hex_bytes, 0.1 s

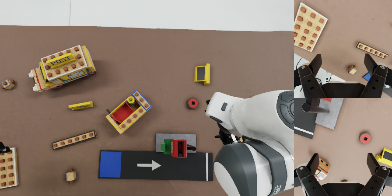R 236 642 14, -5 100 -4, -32 2 95, 87. L -492 690 -104, 14 99 1, 73 -11 67, 84. Camera 878, 2 99 15, 100 -2 0

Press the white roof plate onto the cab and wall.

78D7837BD7FA7D983B00081D7D68277F17F977A093
